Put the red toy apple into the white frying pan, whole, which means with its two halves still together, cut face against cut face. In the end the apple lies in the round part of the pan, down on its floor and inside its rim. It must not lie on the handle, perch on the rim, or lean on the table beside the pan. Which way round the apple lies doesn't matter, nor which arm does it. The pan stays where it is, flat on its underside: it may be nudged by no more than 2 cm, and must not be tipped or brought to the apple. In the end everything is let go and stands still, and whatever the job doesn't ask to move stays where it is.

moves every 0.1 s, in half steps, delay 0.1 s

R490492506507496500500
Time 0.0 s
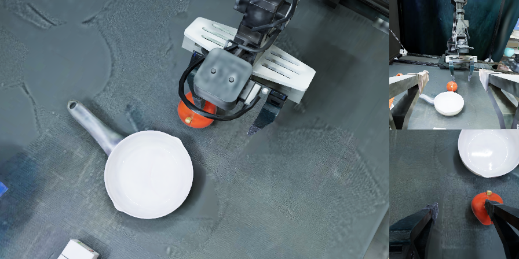C579 R513664287478581445412509547065 L459613225552496586415511552064

R478484511514494501500
R469476510519494500500
R464474506516494500500
R467476504514494501500
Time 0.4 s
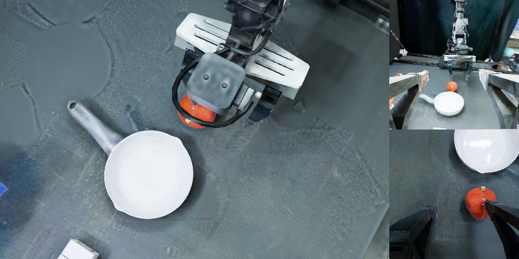C579 R511663290482586453410505544065 L459613225552496586415511552064

R476482498507498500500
R480488498505498501500
R477490497507496503500
R474492499507496503500
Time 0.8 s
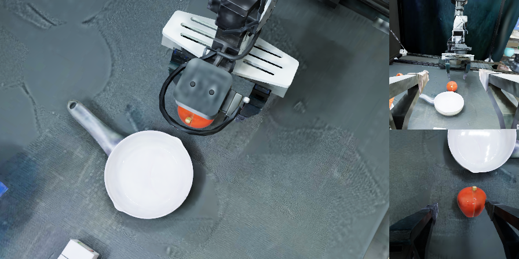C579 R508662291484590459409502542065 L459613224552496586415511552064

R472490501507496503500
R474492499507496503500
R480490498
R485490495
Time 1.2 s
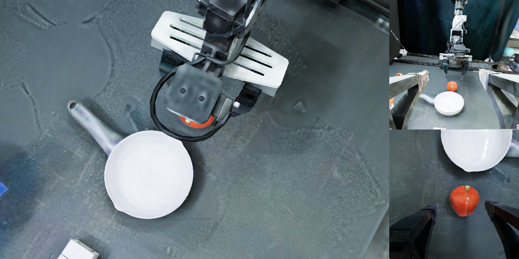C579 R506663293484592464408500540065 L459613224552496586415511552064

R487488494
R486488492
R487488494
R489488493
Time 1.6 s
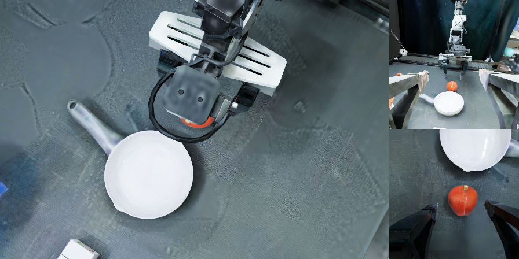C579 R505663293484592465408499539065 L459613224552496586415511552064

R489488493
R488488491
R489488493
R489488493
R489488493
R489488493
R488486491
R491490494
R495494496
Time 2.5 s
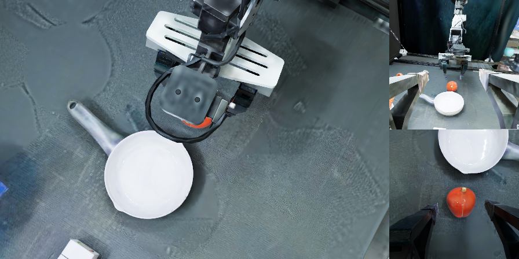C579 R504662292484592464408499539065 L459613224552496586415511552064

R498496497
R498496497
R498496497
R498496497
R498496497
R498496497
R496496498
R498496497
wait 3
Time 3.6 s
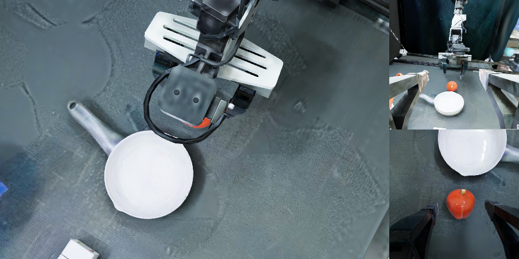C579 R504661292483592463408499539065 L459613224552496586415511552064

hold
R501522502505500497500
R499538503509502495500
R499540503509502495500
R499534503507500496500
R500530500505500497500
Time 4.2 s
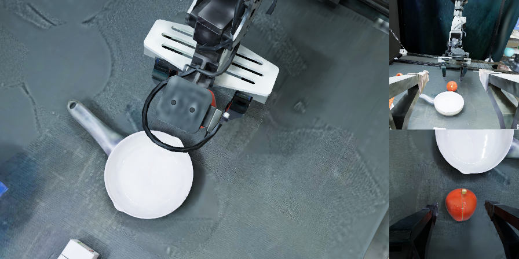C579 R504666292485593467408499539064 L459613224552496586415511552064

R500528500505500497500
R500524500
R500518500503500498500
R501518502
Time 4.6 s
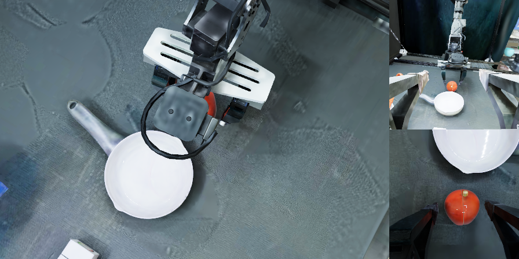C579 R504670292487594469408500540064 L459613224552496586415511552064

R501518502503500498500
R501518502
R501516502
R502510503502498499460
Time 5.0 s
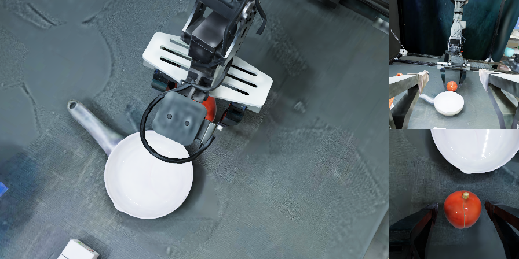C579 R504673292487595471408500540064 L459613224552496586415511552064

R502506503502498499460
R502506503502500499460
R503506505502500499460
R503506505502500499460
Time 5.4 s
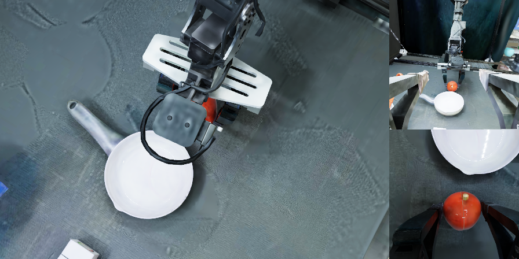C579 R504673292488595471408500539050 L459613224552496586415511552064

R503506505
R503506505
R503506505
R503506505
R503506505
R502504503
R502504503
R503506505
R502504503
R503480505
R504456507503500498490
R491422489
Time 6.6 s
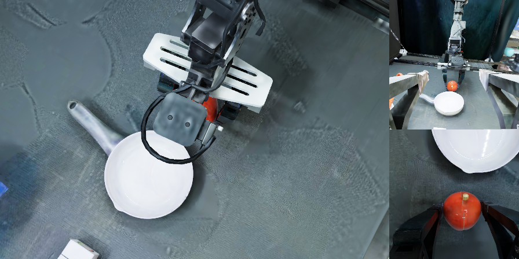C579 R504672293488595472408500539050 L459613224552496586415511552064

R476398468
R462416448500500500490
R454442439
R452466440
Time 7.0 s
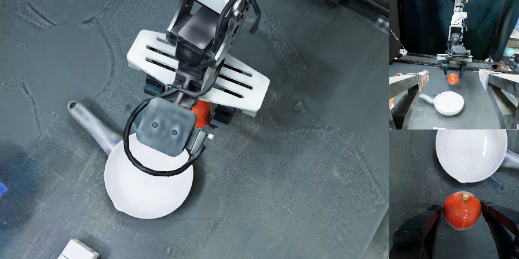C579 R500660287489596473408501539050 L459613224552496586415511552064

R450484437
R449498435
R461500447500502500490
R467518457
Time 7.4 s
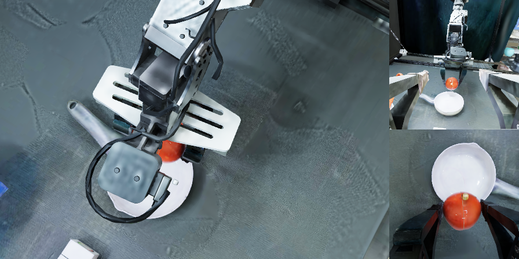C579 R493659277490596474408501539050 L459613224552496586415511552064

R474530464
R479524473
R486522481
R489522486
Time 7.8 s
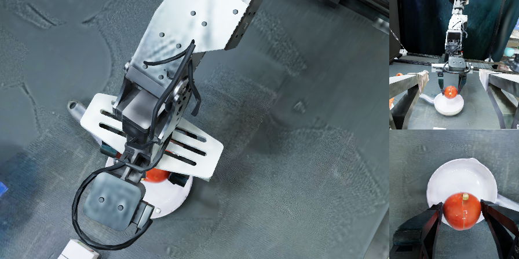C579 R489665272490596475408501540050 L459613224552496586415511552064

R492522491
R493512492
R496510498495500503490
R498512501
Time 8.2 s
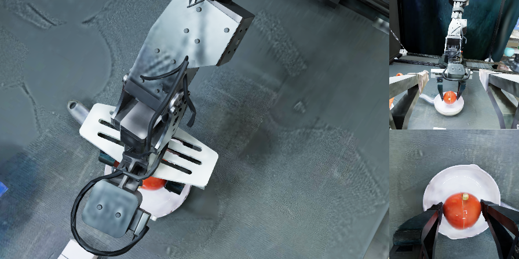C579 R488669270490596474408501540050 L459613224552496586415511552064

R499514503
R502514503497498502490
R501508502
R501508502
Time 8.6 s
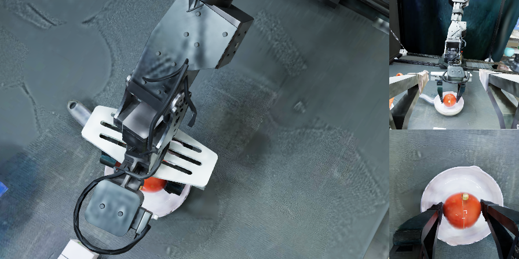C579 R488672270489595472408501539050 L459613224552496586415511552064

R500510504
R500508504
R501506506
R501504506
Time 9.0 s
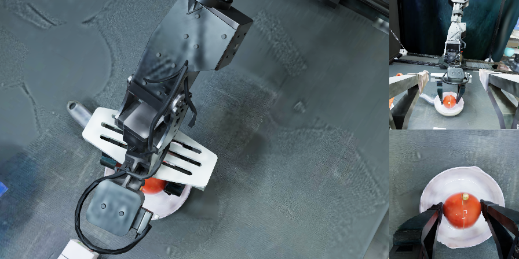C579 R487673269488595471408500539050 L459613224552496586415511552064

R502504508
R502504508
R504504507
R504504507
R504504507
R502504508
R502504508502500499515
R504504507502500499515
R501504506502500499513
